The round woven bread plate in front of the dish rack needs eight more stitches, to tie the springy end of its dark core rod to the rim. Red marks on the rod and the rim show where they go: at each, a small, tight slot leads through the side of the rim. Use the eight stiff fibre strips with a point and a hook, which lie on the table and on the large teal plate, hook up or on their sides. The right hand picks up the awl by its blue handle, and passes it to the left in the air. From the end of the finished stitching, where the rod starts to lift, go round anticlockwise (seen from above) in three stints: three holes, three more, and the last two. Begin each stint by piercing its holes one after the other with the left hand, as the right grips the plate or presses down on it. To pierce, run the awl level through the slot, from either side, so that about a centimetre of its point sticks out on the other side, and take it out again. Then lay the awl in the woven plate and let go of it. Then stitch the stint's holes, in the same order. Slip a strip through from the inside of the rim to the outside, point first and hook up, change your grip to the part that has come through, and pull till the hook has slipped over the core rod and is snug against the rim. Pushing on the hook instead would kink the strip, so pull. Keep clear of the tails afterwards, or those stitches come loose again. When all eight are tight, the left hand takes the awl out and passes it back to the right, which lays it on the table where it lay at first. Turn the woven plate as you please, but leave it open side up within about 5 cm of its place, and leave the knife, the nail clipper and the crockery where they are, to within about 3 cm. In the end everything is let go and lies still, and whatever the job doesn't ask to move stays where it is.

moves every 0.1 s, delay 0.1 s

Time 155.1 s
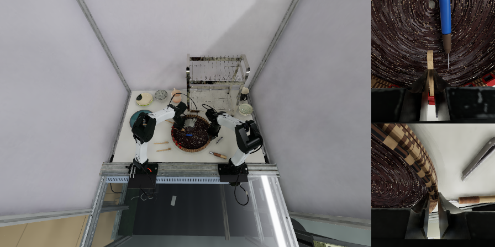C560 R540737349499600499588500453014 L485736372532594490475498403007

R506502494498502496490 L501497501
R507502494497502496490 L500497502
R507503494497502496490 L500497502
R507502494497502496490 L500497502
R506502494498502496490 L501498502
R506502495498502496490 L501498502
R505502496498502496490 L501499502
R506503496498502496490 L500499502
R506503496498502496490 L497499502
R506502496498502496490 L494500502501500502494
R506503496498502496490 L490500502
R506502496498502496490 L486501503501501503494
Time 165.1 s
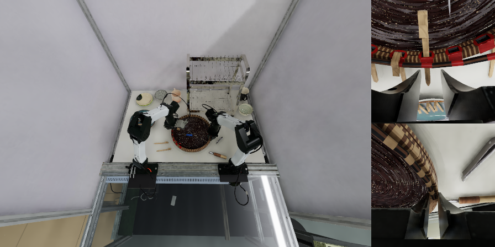C560 R540737349499600499588500452014 L463736377510599494468497405034

R506502496498501496490 L500497501
R507503496498502496490 L500497502
R507503496498502496490 L500497502
R506503496498502496490 L500497502
R506503496498501496490 L500497502
R506503496498501496490 L501497501
R506502496498502496490 L501497501
R506502496498501496490 L501498501
R506503496498501496490
R507503496498502496490
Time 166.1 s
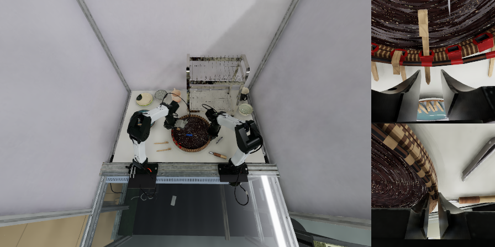C560 R540737349499600499588500452014 L463736377511599494469498405034

R507503496498502496490
R507502496498502496490 L500500501500500500467
R506503496498501496490 L500500501500500500467
R506503496498501496490 L500500501500500500478
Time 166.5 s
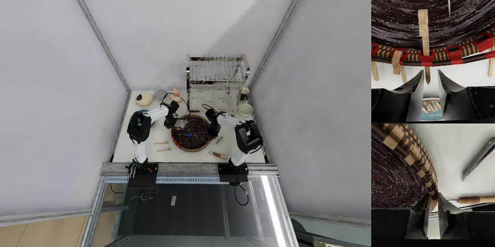C560 R540737349499600499588500453014 L463735377511599495469499405007

R506503496498502496490 L500500499500500500494
R506503496498502496490 L499500499499500500494
R506502496498502496490 L499500499499500500494
R506503496498502496490 L497500500499496498494
R506503496498502497490 L495500501499492496494
R506502496498502496490 L491500501498492494494
R506502496498502496490 L489501502498495492494
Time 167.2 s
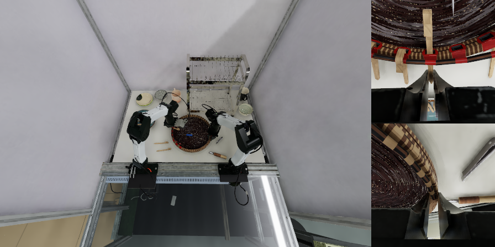C560 R540737349499600499588500453014 L462735378513599495473498404007

R505503496498501496490 L488502502498498491494
R506503496498502496490 L487503502499500490494
R506503496498502496490 L488503503499502491494
R506502496498502496490 L488503504500503491494
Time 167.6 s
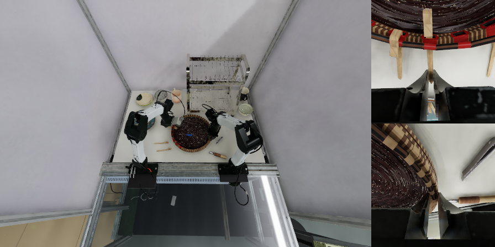C560 R540737349499600499588500452014 L456735378520598492478497402007

R506503496498502496490 L488504504500503493494
R506503496498502496490 L488503504501503494494
R506502496498502497490 L491503503501503495494
R506502496498501497490 L492502503502503496494
